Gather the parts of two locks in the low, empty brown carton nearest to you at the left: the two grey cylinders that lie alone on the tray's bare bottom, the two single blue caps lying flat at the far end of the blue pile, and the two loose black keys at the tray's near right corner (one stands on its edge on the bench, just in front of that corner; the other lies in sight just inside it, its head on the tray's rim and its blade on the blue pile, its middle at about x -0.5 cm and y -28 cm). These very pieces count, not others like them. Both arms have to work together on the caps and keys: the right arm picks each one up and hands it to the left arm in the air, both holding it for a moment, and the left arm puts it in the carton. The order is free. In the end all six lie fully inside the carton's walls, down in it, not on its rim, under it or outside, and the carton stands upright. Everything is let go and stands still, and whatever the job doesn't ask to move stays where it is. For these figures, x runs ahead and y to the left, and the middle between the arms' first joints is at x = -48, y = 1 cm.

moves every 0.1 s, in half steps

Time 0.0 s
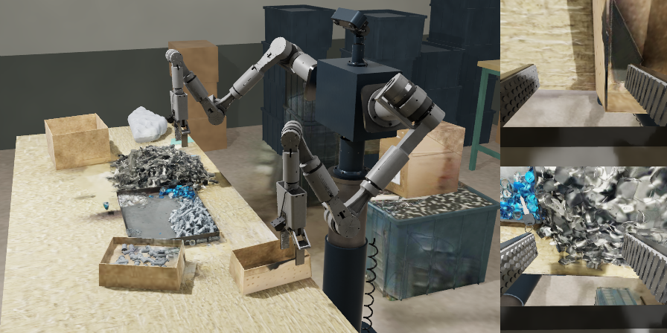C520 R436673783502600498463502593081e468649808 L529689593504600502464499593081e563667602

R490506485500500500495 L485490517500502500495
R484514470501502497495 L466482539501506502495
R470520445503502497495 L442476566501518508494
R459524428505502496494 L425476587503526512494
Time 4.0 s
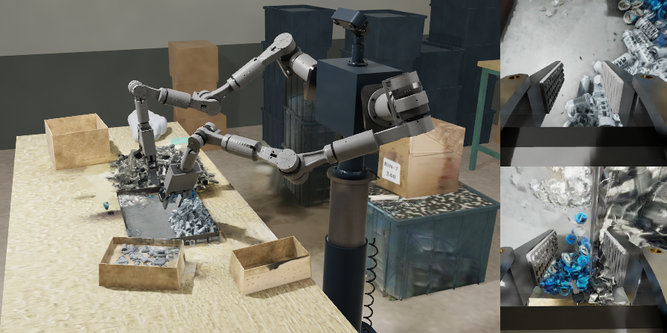C520 R413695747508600502466501594047e465633782 L435700703468581549586504550036e528637635

L503528497504496499494e502504484
L502516495500500500494
L499504498500500500495
L499502498500500500494
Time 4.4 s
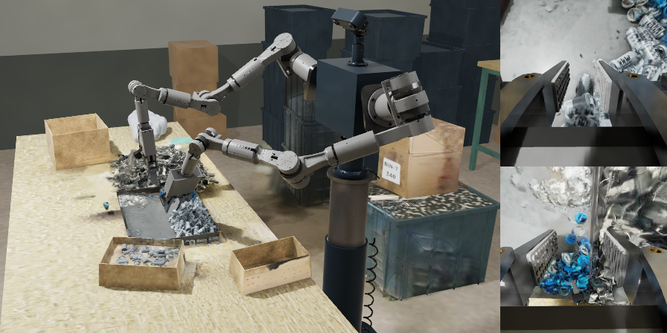C520 R413695747508600502466501594047e465633782 L435702703468581550586503551027e529638633

L500500500500500500494
L500500500500500500495
L500500500500500500494
L500500500500500500494
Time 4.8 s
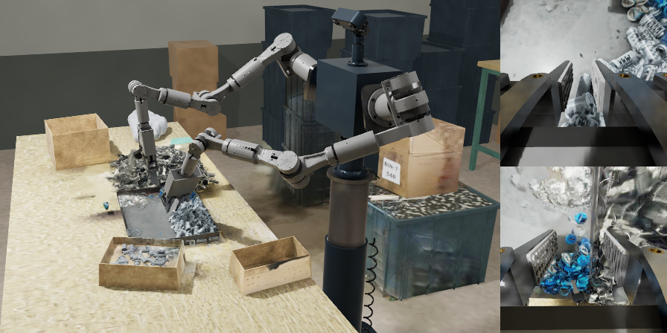C520 R413695747508600502466501594047e465633782 L435702703468581550586503551018e529638633

L500500500500500500495
L500500500500500500494
L500502500500500500495
L500504500500500500495
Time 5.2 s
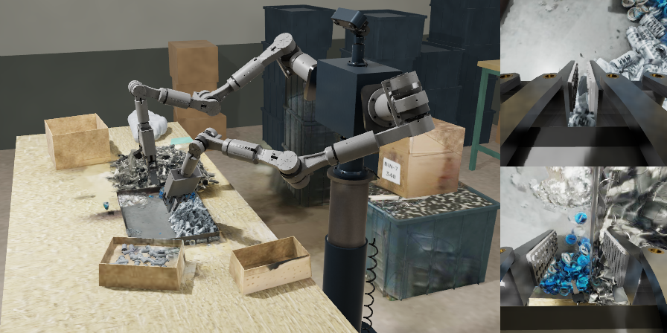C520 R413695747508600502466501594047e465633782 L435702703468581549586503551006e529638633

L500506500500500500495
L500506500
Le494488491
Le494486490
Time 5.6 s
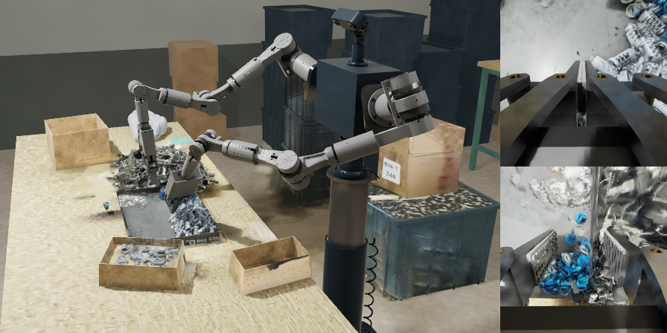C520 R413695747508600502466501594047e465633782 L436704703468581550586503551000e529637632

L498506494
L499506496
L500504500
L500504500
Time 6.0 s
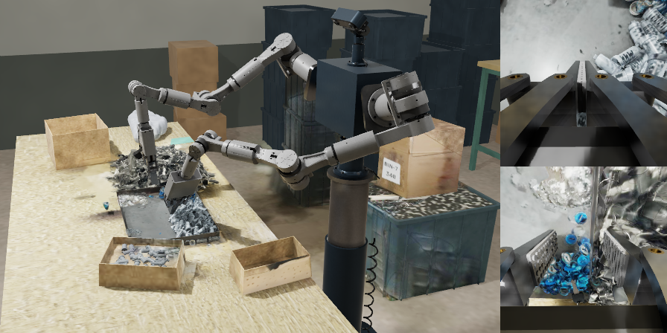C520 R413695747508600502466501594047e465633782 L435704703468581549586503551000e528636632

L500506500
L500506500e495488493
L500500500
L500500500500500500500
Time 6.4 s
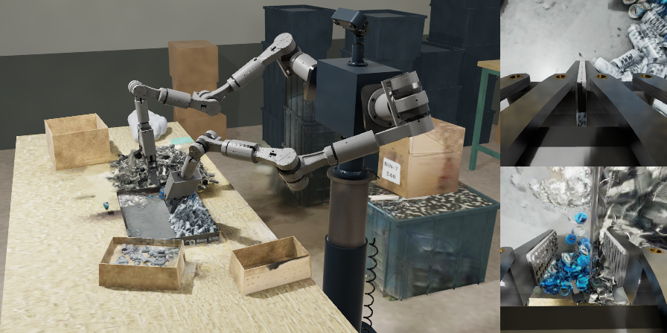C520 R413695747508600502466501594047e465633782 L435704704467580550586503551000e528635631

hold
hold
L497502499
L497504499
L493502498
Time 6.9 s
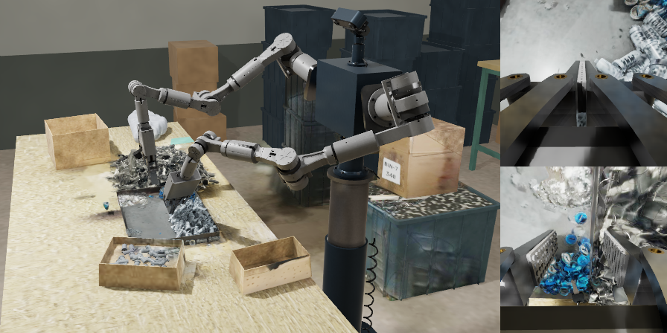C520 R413695747508600502466501594047e465633782 L434704704467580551586503551000e527635632

L488502496
L488500496
L490500495
L494498496
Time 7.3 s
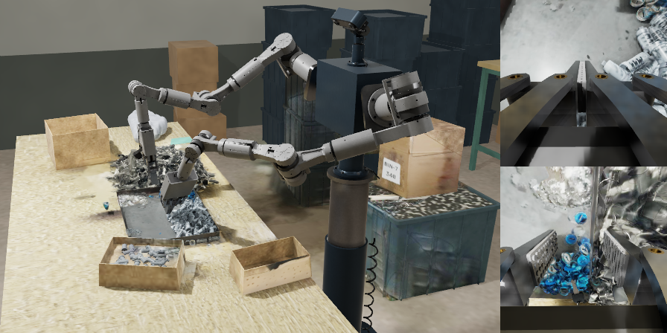C520 R413695747508600502466501594047e465633782 L432704703467580551586503551000e526633634

L497492499
L498488501496502501530
L498486501494504502530e491478495
L498492501494504502525e490478495
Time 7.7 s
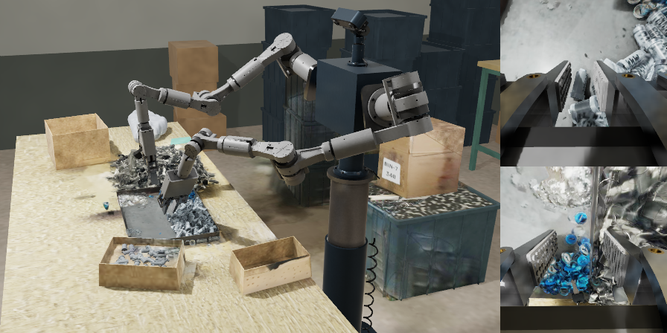C520 R413695747508600502466501594047e465633782 L432703703469581549587504549026e526631634

L496498495493504503507
hold
hold
hold
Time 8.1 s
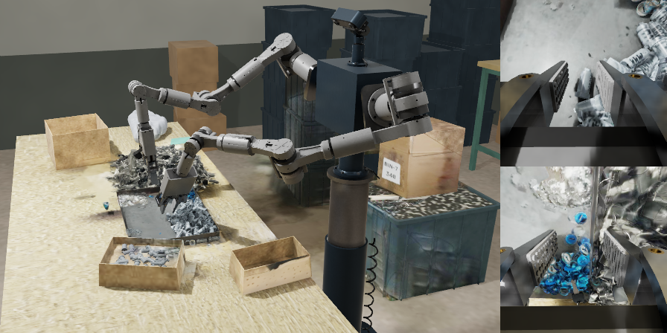C520 R413695747508600502466501594047e465633782 L432703702468582547587506548029e525629634

hold
L501502502499498498500
L499504503
L498504501498498501500
hold
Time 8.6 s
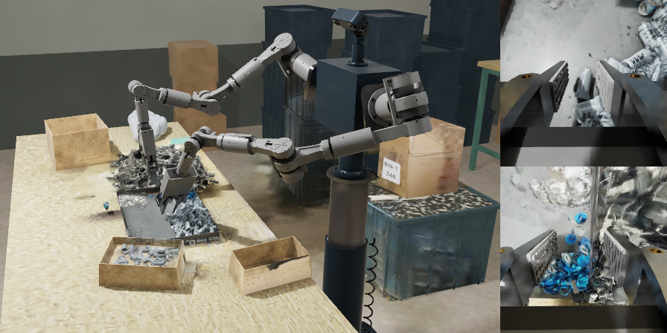C520 R413695747508600502466501594047e465633782 L432703703468583546587506549029e525629635

L500504500
L500504500
L500506500
L500506500e496488500
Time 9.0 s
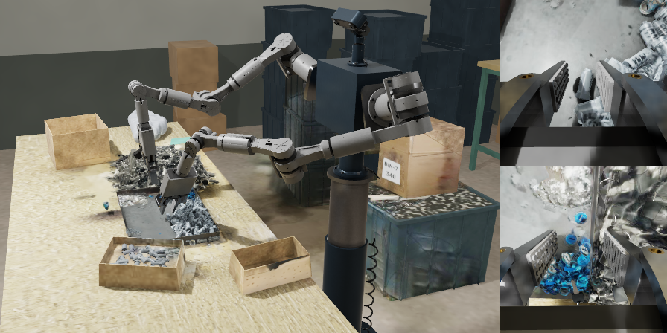C520 R413695747508600502466501594047e465633782 L432704703468583546587506549029e525629635

L500506500e495488498
L500506494
L499504498
L500506500
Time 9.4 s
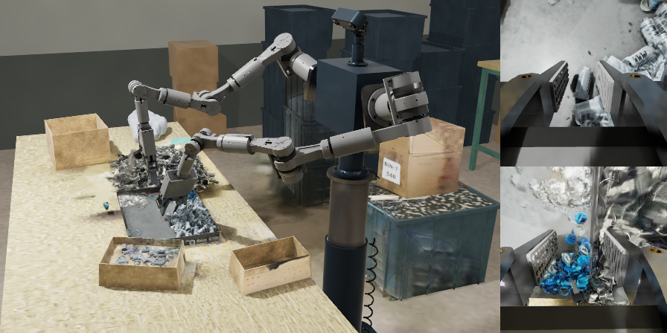C520 R413695747508600502466501594047e465633782 L432705702468583546587506549029e525628634

L500506500
L500504500
L500504500
L501506502
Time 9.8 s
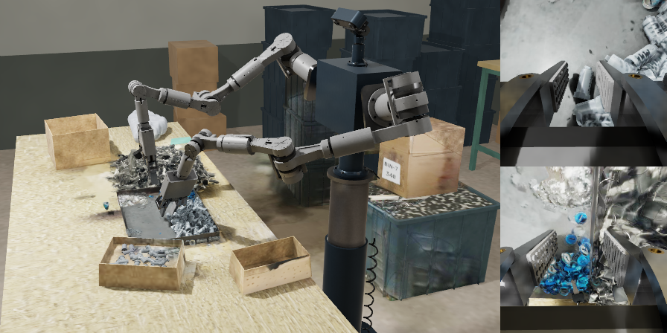C520 R413695747508600502466501594047e465633782 L431706702468583546587507549029e525628635

L500506500
L500506500e496488501
L500506500e496488501
L500506494
